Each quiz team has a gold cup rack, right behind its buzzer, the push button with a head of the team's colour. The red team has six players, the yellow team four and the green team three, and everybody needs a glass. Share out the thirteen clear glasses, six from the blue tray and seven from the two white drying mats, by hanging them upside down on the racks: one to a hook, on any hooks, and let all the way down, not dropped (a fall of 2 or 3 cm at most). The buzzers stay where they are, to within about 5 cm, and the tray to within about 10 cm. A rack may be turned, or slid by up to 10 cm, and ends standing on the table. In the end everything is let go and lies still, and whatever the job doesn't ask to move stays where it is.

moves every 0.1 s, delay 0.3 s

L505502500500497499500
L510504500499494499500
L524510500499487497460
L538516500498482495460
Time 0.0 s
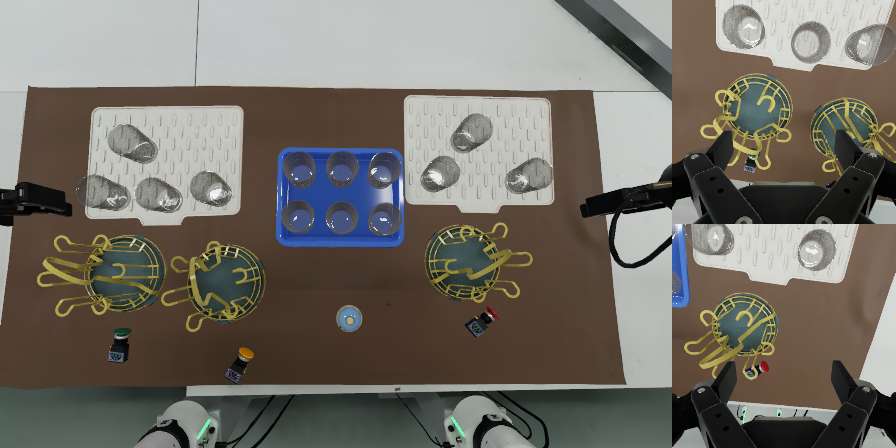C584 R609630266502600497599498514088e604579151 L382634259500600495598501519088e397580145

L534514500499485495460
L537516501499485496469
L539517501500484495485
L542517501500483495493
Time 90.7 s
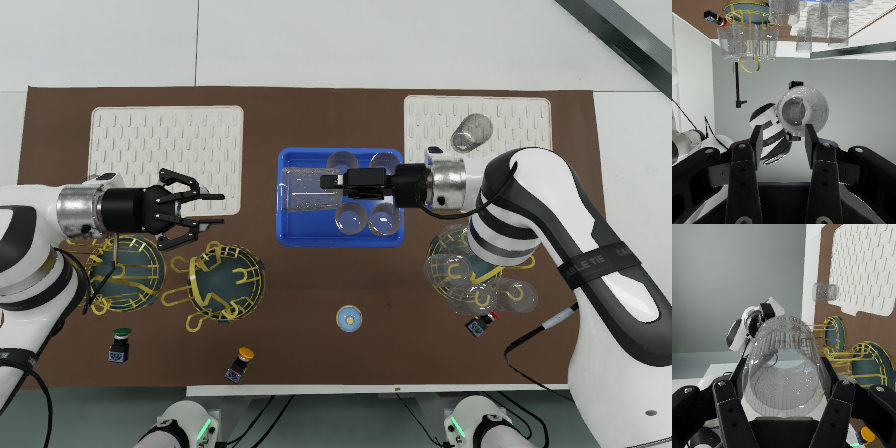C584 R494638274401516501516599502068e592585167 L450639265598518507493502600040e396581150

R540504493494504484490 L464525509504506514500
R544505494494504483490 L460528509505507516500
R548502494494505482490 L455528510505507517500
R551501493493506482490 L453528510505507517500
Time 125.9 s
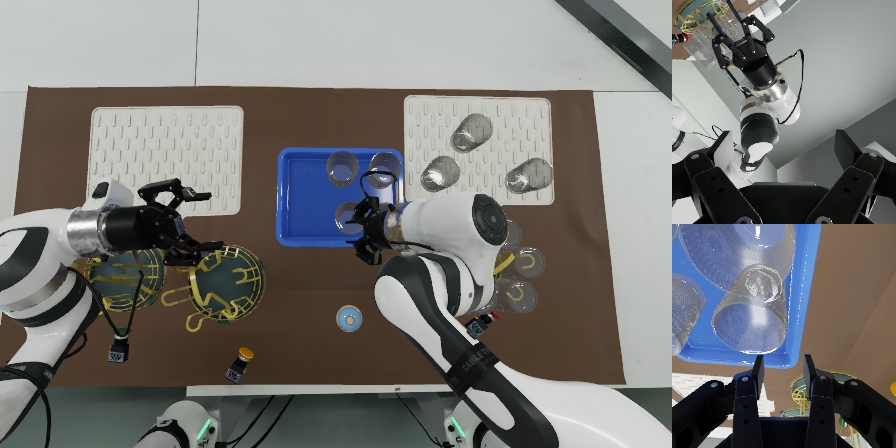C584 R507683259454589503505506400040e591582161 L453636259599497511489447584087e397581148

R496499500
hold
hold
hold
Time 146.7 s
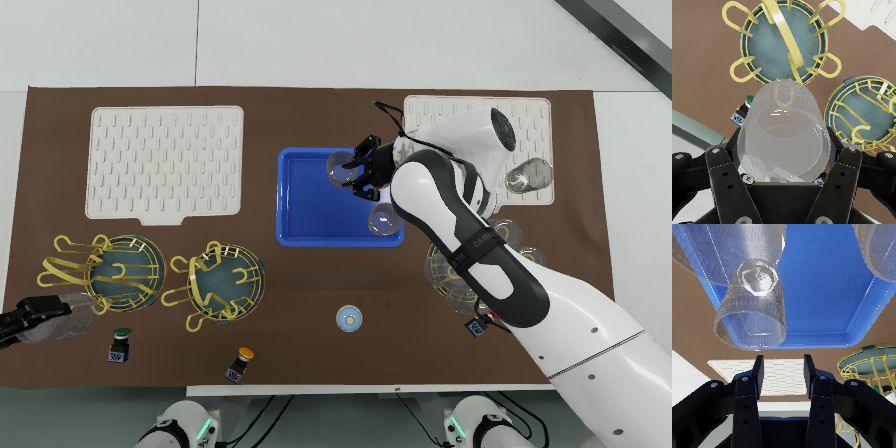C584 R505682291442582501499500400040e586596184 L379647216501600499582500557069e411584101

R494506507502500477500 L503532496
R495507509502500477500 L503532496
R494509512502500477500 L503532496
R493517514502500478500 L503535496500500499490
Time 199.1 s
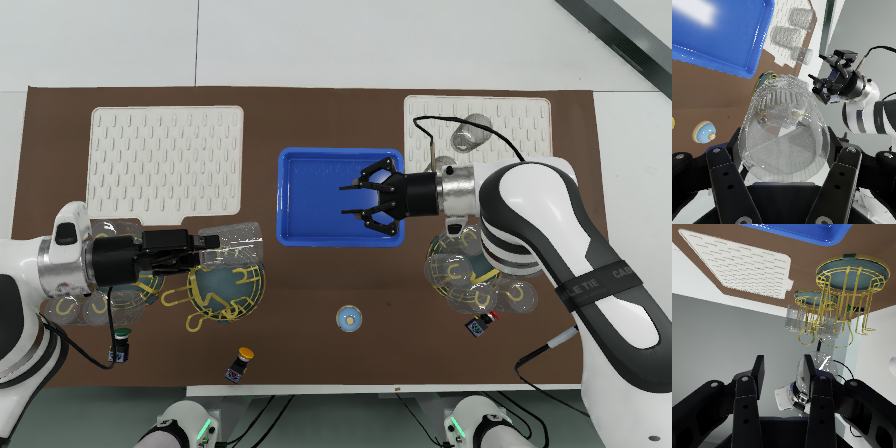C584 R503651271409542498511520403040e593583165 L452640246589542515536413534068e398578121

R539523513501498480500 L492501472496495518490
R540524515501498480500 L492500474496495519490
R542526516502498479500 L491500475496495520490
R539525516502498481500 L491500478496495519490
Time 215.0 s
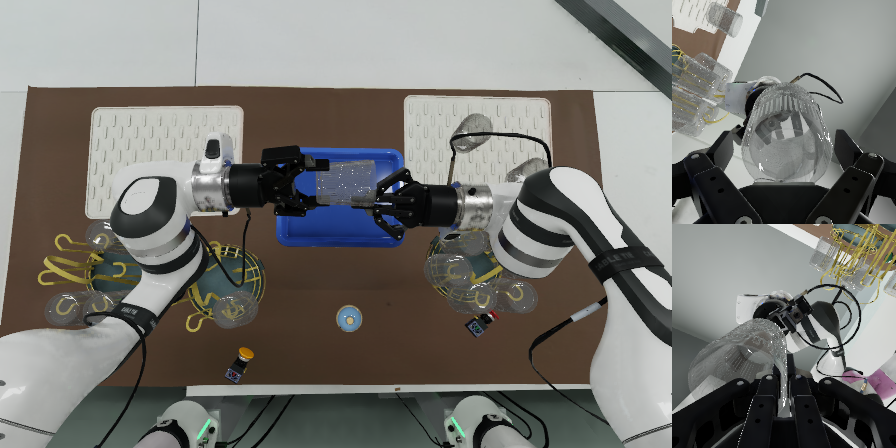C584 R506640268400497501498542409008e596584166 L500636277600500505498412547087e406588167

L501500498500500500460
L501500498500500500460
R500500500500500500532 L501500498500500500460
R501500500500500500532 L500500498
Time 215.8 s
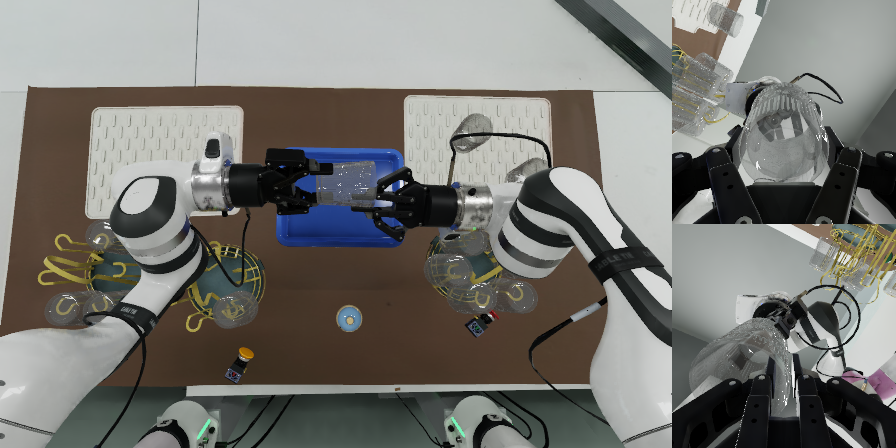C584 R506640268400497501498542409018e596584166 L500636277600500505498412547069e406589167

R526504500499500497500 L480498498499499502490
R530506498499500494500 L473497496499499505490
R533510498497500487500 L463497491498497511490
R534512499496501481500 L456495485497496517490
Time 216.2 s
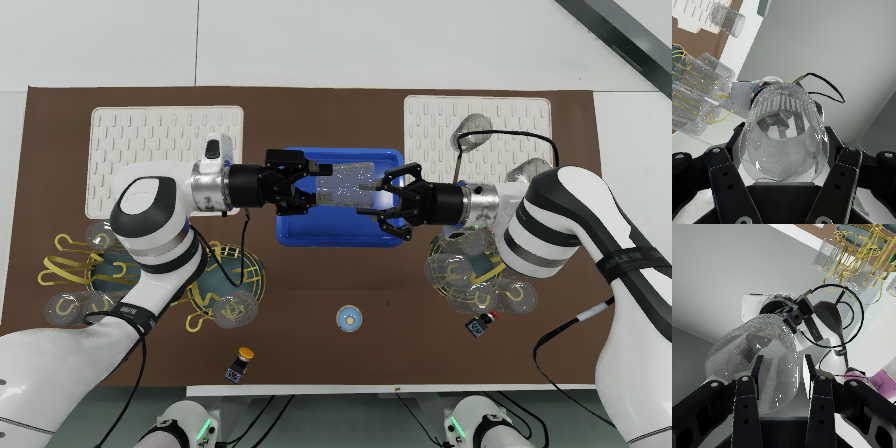C584 R509639270400497503496542409040e597583166 L499637276600501505499412547069e406588167

R534514503496503477500 L450494480496495521490
R531515506496504475500 L448493478497493523490
R522512505497503480500 L460493481498494517490
R521515508496502480500 L460495480498493517490
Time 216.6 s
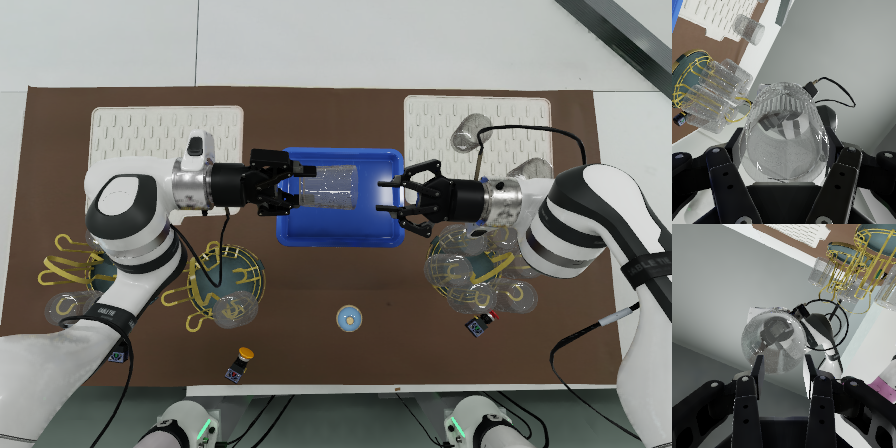C584 R518641272400509505499540408040e599582163 L490640276599513504510414550069e404587164

R522520512496502478500 L459500479497494519490
R518519512497502482500 L467501484498494515490
R520520515497502481500 L464499484498494516490
R524523516496502479500 L460500482498494519490
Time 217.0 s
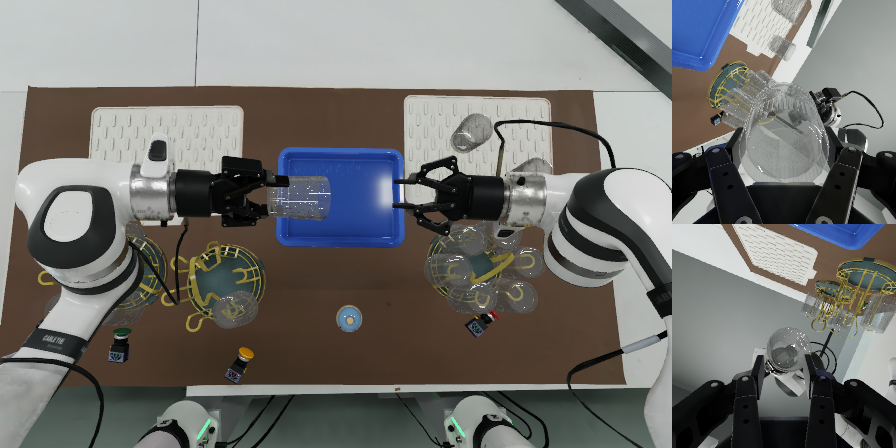C584 R525644274405529509503537407040e600580158 L478639270594534506526419554069e402582153

R519520513496502482500 L467499485499494515490
R522520517496502481500 L464496484499494516490
R527525521496502479500 L460498482499494518490
R522523519497502482500 L467498485499495515490
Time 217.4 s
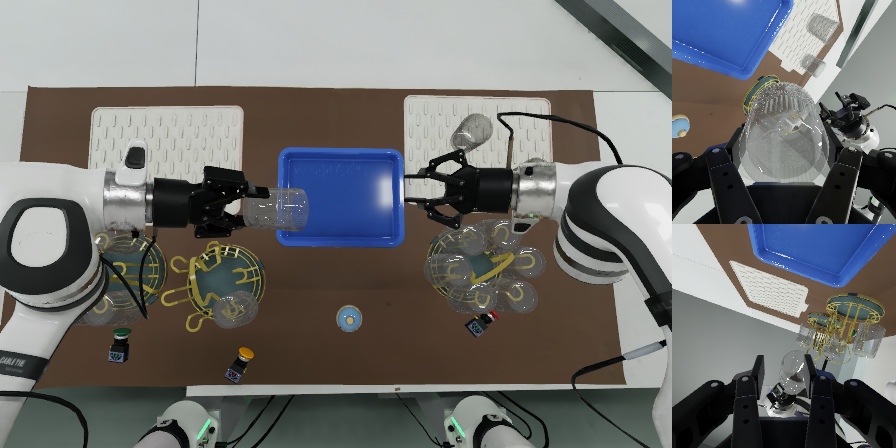C584 R532648278412547511506533406040e600580158 L468641266586551506539428558069e401580145

R525525523497502482500 L466497485500494515490
R529530526496502480500 L464498483499495516490
R526530525496501482500 L468499484499495514490
R528531529496502482500 L468498482499496515490
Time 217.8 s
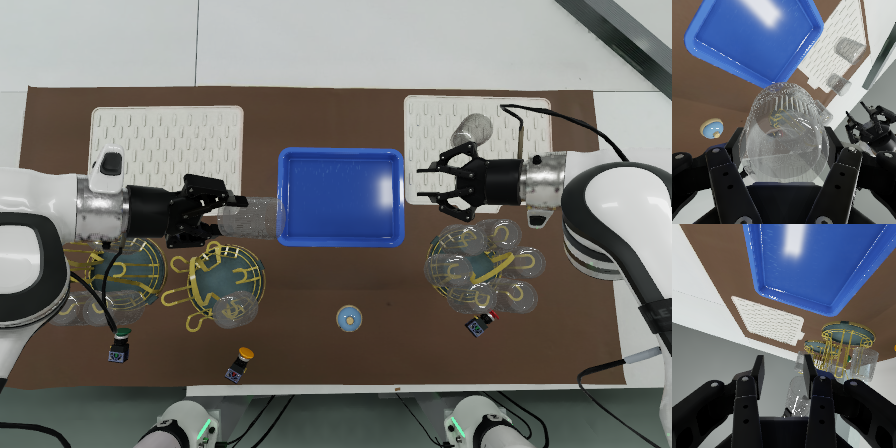C584 R539651282422561513508530405040e600580158 L458642262575565507549438561069e401579139

R531533531496502481500 L467498480499496516490
R531533530496502481500 L469498480498497515490
R532534531495502481500 L469497480498496515490
R533534533495502481500 L469497480498497515490
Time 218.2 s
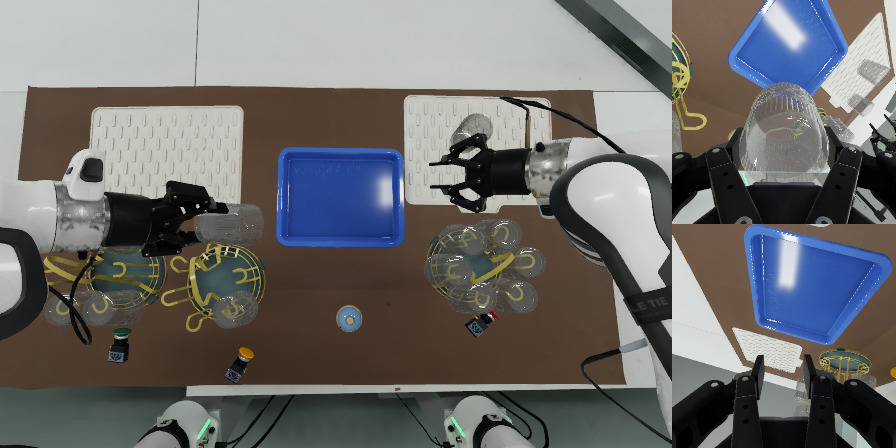C584 R547657287434574514509526404040e600582161 L448643259563577507556448564069e401578134

R535535534495502480500 L469498480499497516490
R537536534496502480500 L469497480499497516490
R537536534496502480500 L470497481499497516490
R538536533495502481500 L471497481499497516490
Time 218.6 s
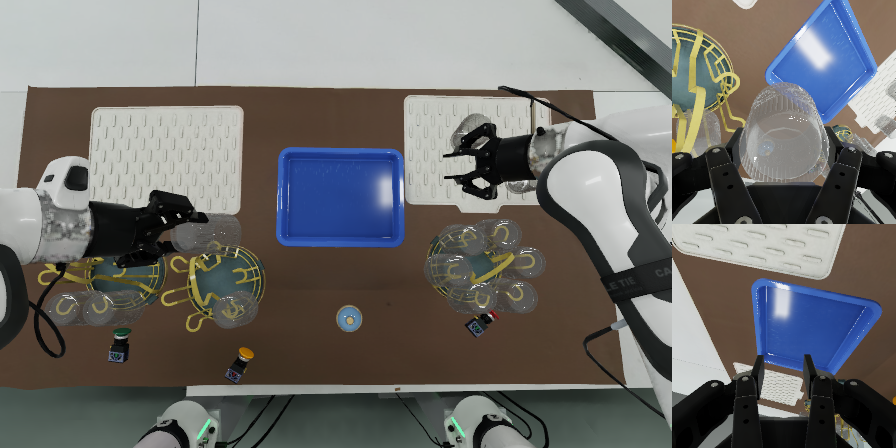C584 R557663294448584514509521403040e599584167 L439644254549587506562461568069e401578130

R529530528496501484500 L478497484499497512490
R530531527496501484500 L479497485499497512490
R532531527495501482500 L477498485499498513490
R534531526494501481500 L475498484499498514490
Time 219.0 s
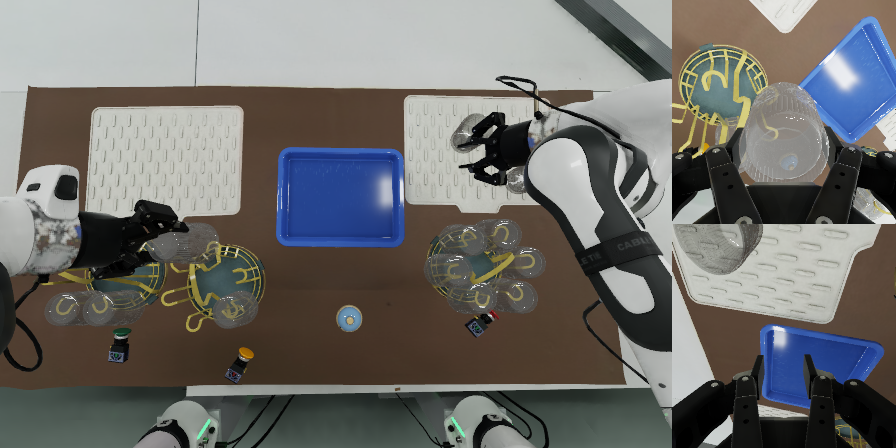C584 R568670302463592513508518402040e598588175 L430644250534594504566473570069e402578127

R528527522494500484500 L481497486499498512490
R525526520495500485500 L484496487500498511490
R523524518495501486500 L486495489500498510490
R522522515495501486500 L487495489500499509490
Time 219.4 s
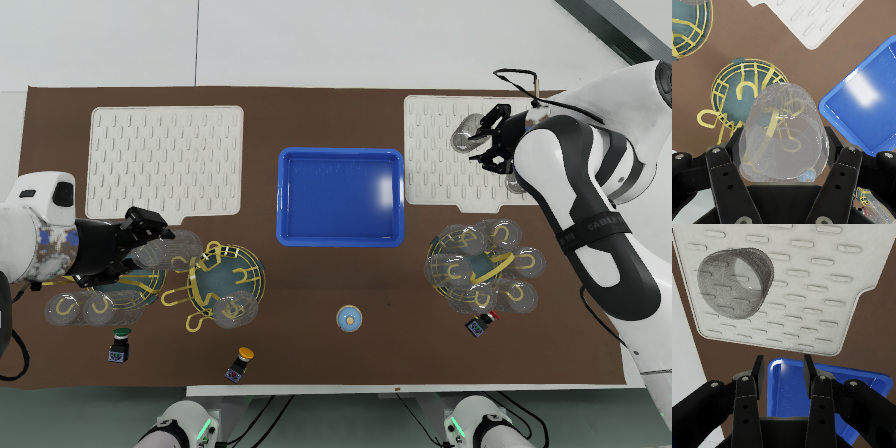C584 R576676308476596513508515401040e597592181 L423645247521598502567484572069e402578126

R519520513495500487500 L488495490500499508490
R517519511495500488500 L490495491500499507490
R515517510496500489500 L492495492500499506490
R514516509496500489500 L494495493500499506490
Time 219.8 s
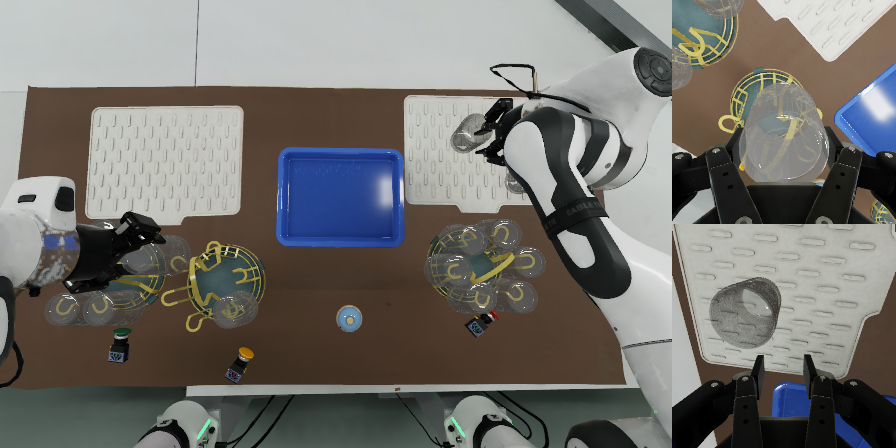C584 R581679312484598512507513401040e596596186 L419646245513599500567491574069e403578125

R514516508496500490500 L494494493501500506490
R514516507496500490500 L494494494501500506490
R514516506496500490500 L494494493501500505490
R512515505496499491500 L496494494501500504490
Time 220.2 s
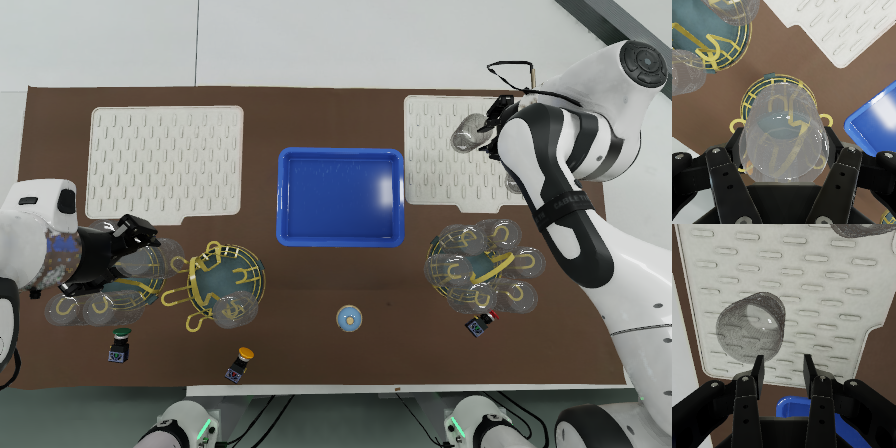C584 R584682315491599511507511401040e595599189 L416646243506600499567497575069e404578124

R509513503496499492500 L497493494
R507512502496499493500 L498493495
R507511502497499493500 L499494495
R507511501497499493500 L499494495
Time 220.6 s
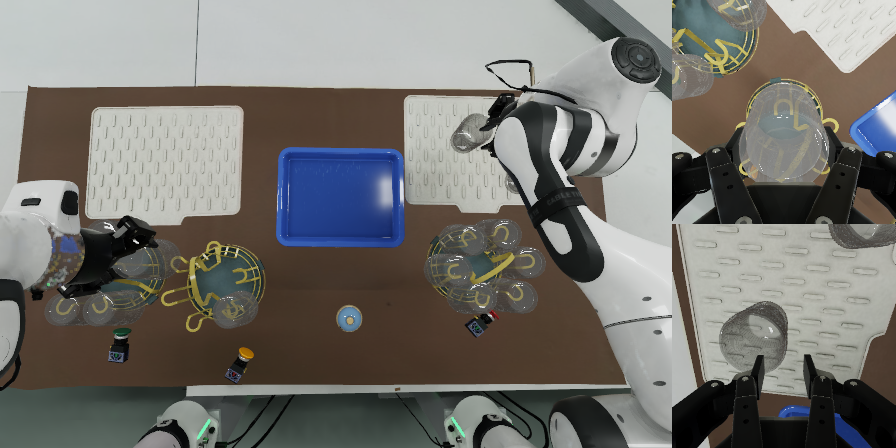C584 R586683317494599510506510401040e594601191 L415646243502600498567500575069e404578124

R507511501497499493500 L499494495
R505510502497499495500 L499494496
R503507502498500497500 L499496497
R502504502 L499498498
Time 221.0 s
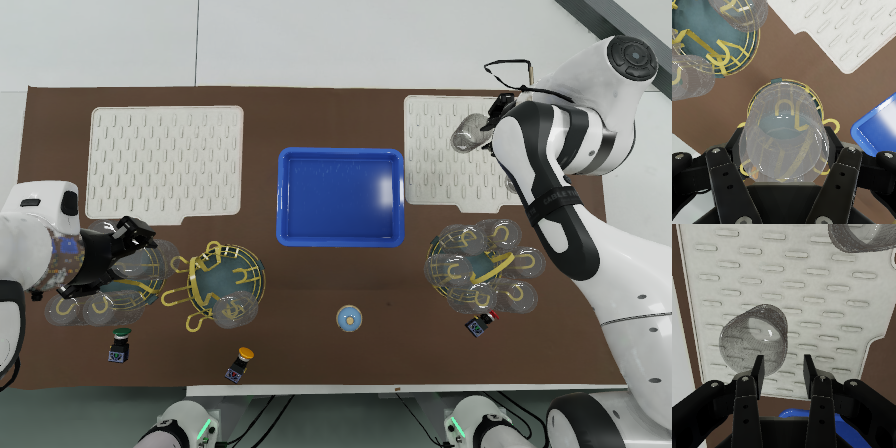C584 R587684317496600509507509401040e594602192 L414646243502600499567500575069e404578124

R502500501
R502498499 L500503500
R501497498 L500504500
R500498498 L500503500
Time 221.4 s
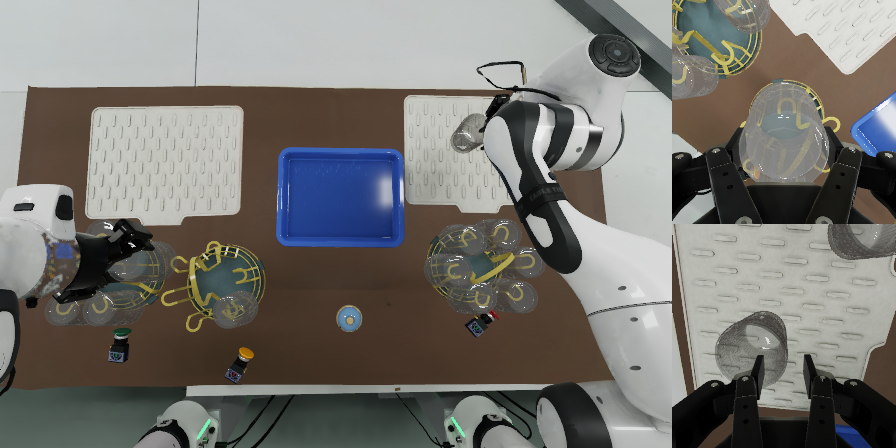C584 R588687317500600507508507401040e592604194 L414644242501600500567500575069e405578122

R499499498 L500502501
R499499497
R499499498 L501500502
R499499498 L501500502
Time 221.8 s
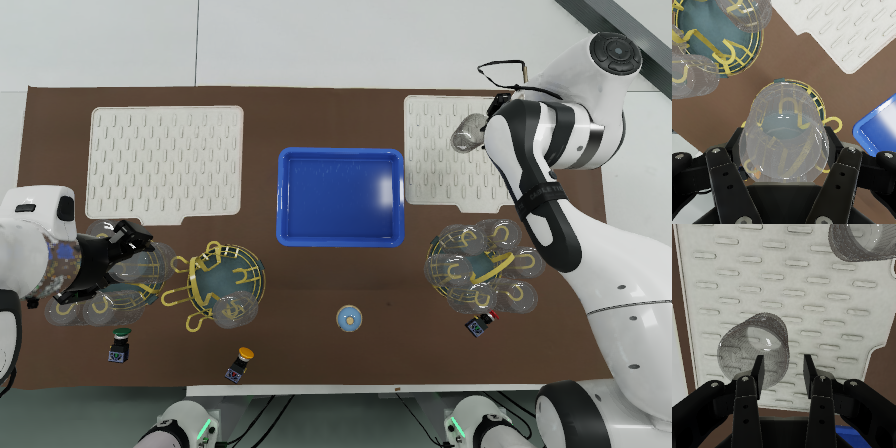C584 R588686318500600507508507401040e592604194 L414645241501600499566500575069e405578122

R499499498 L501500502
R499499498 L501500502
R499499498 L501500502
R499499498 L501500502
R499499498 L501500502
R499499498
R499500498
R499501498
R500501498
R500501498
R500501498
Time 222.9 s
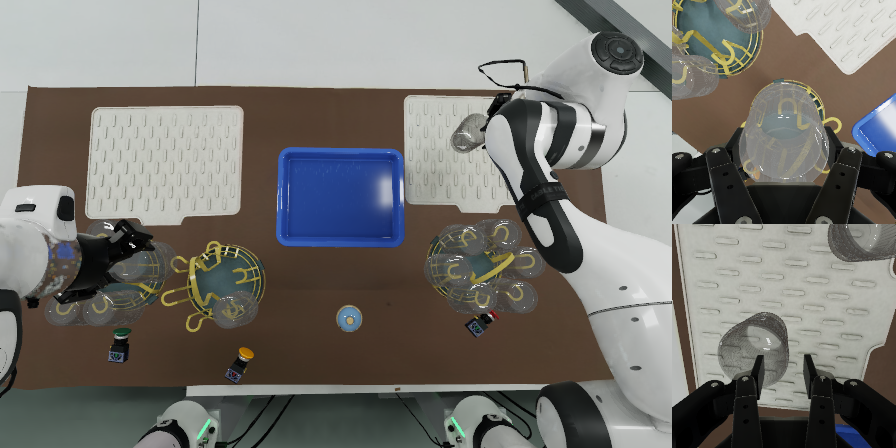C584 R588686318500600507508507401040e593604194 L414645242501600500566500575069e405578122

hold
hold
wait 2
R500506502 L501505500
R500512502 L500510500
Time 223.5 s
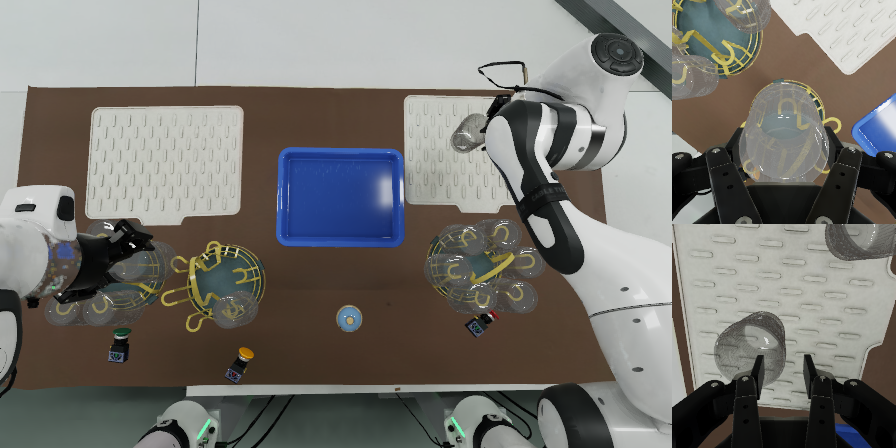C584 R588686317500600507507507400040e593604194 L414645242501600500566500575069e405578122

R500521502 L500520500
R500528504 L500527500
R500531505 L501531499
R500531506 L501533499
R500526507 L502532499
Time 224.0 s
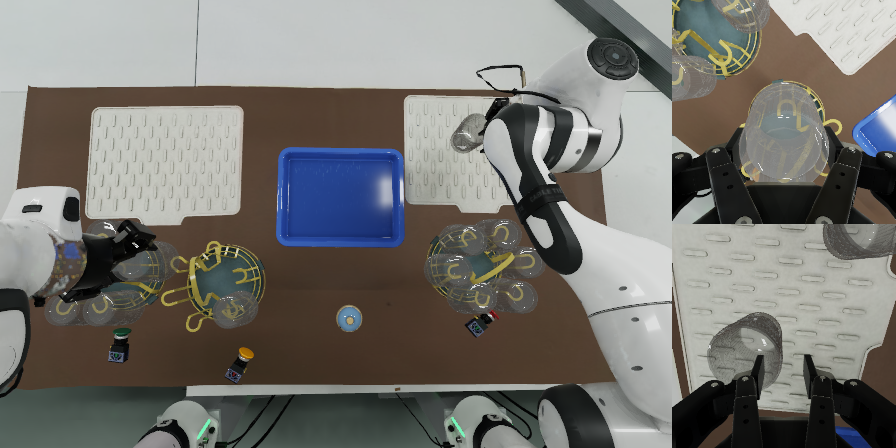C584 R588689316500600506507506400040e593604193 L414648242501600500567500575069e405578122

R501521508 L501530499
R500514509 L501530499
R500509510 L501530499
R500507510 L502532499
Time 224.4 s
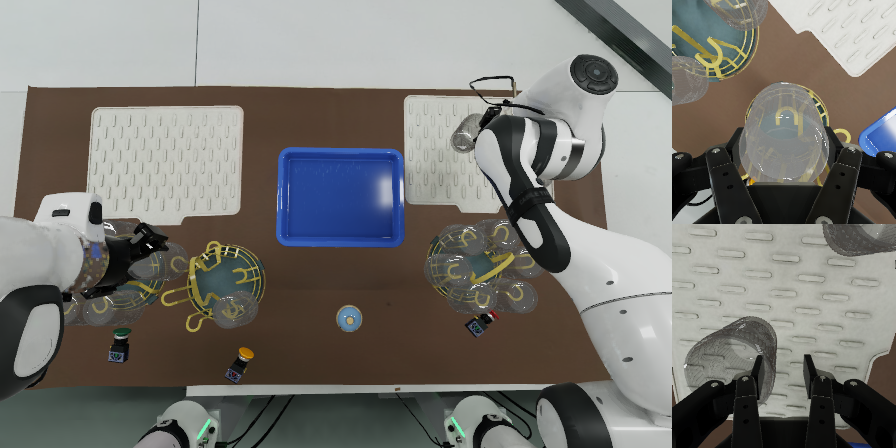C584 R588696315500600506507506400040e592604194 L414657242500600500567500574069e405578123

R500506510 L502534499
R500506510 L502536499
R500506510 L501537499
R500506509501499500460 L501534499
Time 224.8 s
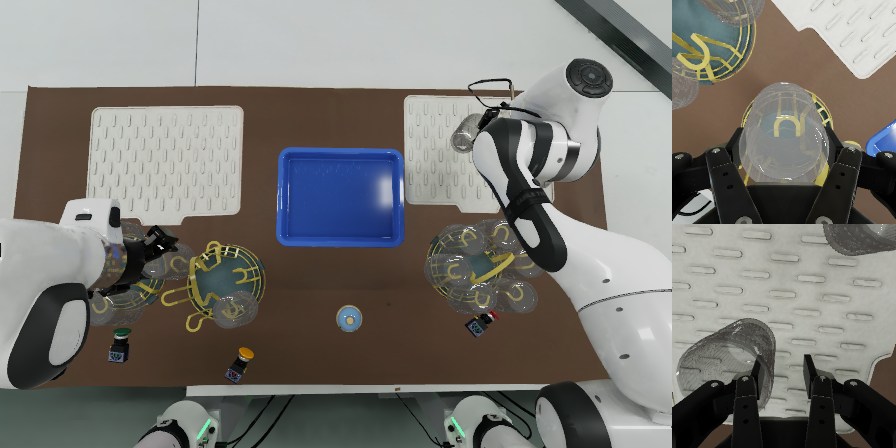C584 R588697315500600506507506400040e592604194 L415665242500600500567500574069e405578124

R500504508501499500460 L501531499499499498490
R500501507501499500460 L501523500
R499499505500499500476 L501517500
R500498503500499501491 L501509500500499499519
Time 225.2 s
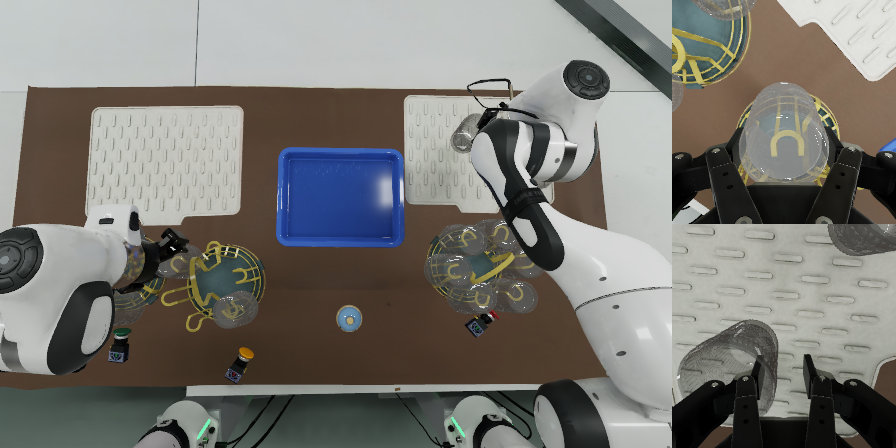C584 R588699316500600507507507400032e592605195 L415677242500600500567500574069e405578126

R500498501500499501493 L501504500500499499519
R501498500500499500493 L501504499500499499519
R501498499499500500493 L501504498499499499514
R500498499 L501504498
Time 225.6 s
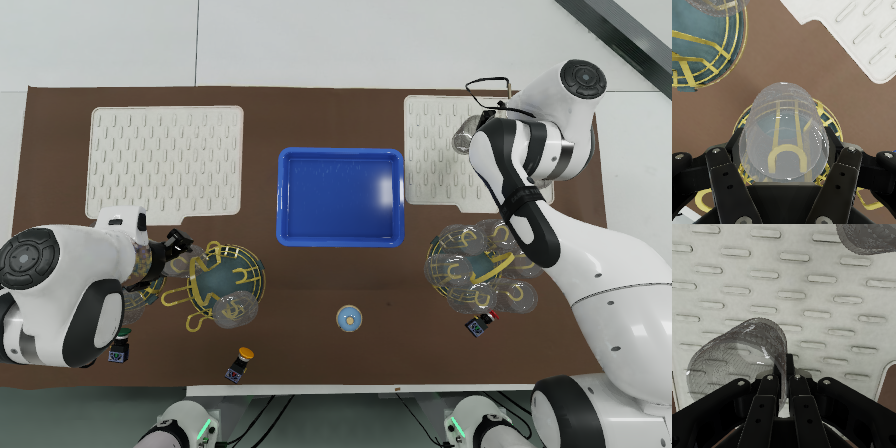C584 R588699317500600508507508401006e592606195 L415682242501600500567500574071e404578128

R500498499 L501504497
R500498499 L501504498
R500498499 L501503498
L502502499
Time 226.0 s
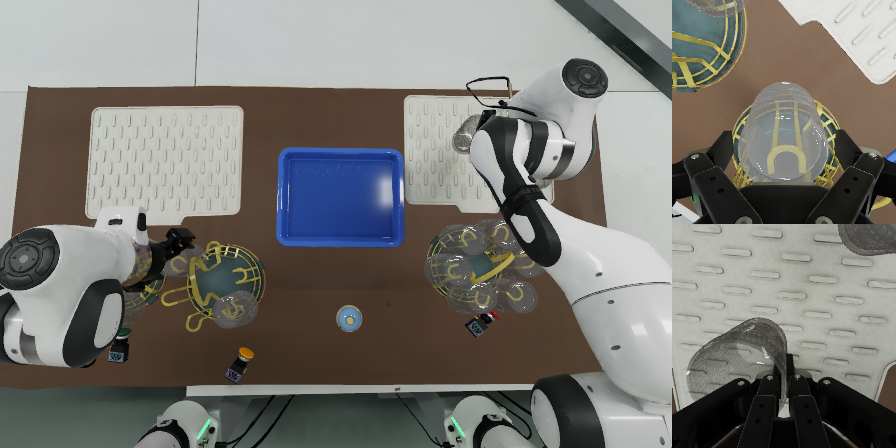C584 R588699317500600507508507401007e592606196 L415682242501600500567500574087e404578128

hold
hold
hold
R499498499
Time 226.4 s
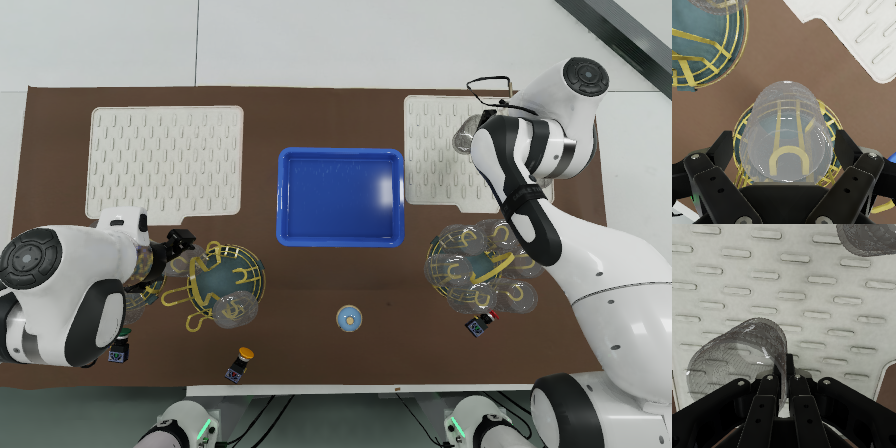C584 R588699317500600507508507401007e592606196 L415683242501600499567500574087e404578129

R499496499
R499491499 L500497500
R500486498 L500494500
R497478495500500503493 L500487500
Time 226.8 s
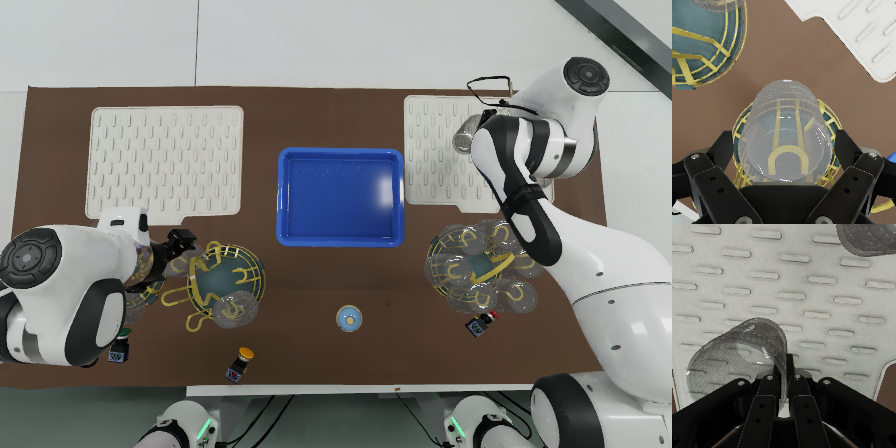C584 R588699317500600507508507401007e592606196 L415683242501600499567500574087e404578129

R494470492500500505493 L500480500
R486460485500500512493 L500468500
R480452479500500517493 L499459498
R475447472500499521493 L498452497
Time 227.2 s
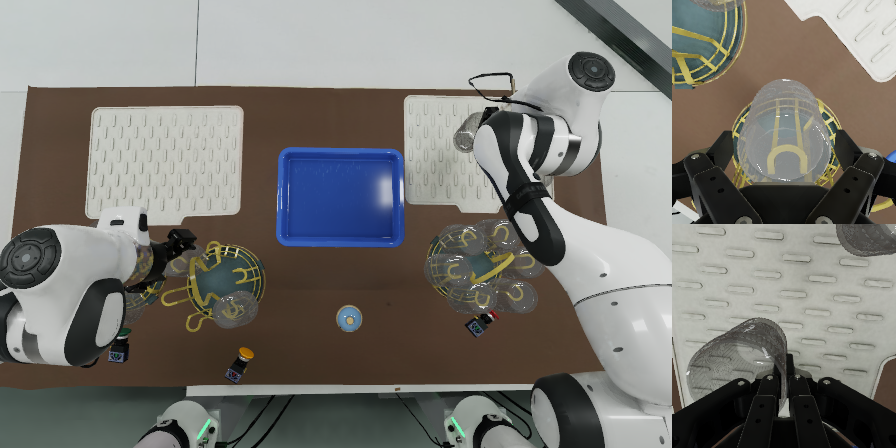C584 R587696318499600507507507400007e592606195 L415682242502600499567500575087e404578129

R470446467500499523493 L497448496
R466451463500499524493 L501448496501500497500
R464456459499499524493 L506450497502501494500
R463464458499500524493 L518454500504503488500
